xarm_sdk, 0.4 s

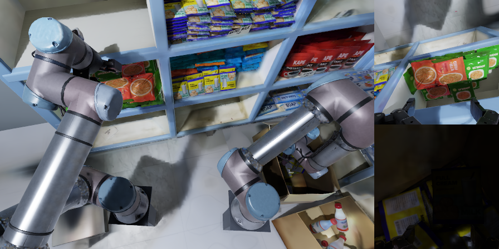R 346 -531 83, -7 12 -99, 91 -40 -12, 87. L 376 315 753, 48 1 -88, -1 100 1, 88. Camera -155 -2 1346, 48 3 -87, 5 -100 0
right.set_servo_cartesian([346.5, -531.1, 83.4, -173.3, -4.8, 65.6])
right.set_gripper_position(846)
left.set_servo_cartesian([375.7, 315.4, 752.7, 179.6, 28.8, -179.7])
left.set_gripper_position(850)

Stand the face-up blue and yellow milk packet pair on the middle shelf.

right.set_servo_cartesian([358.1, -537.5, 81.8, -174.4, -3.5, 72.0])
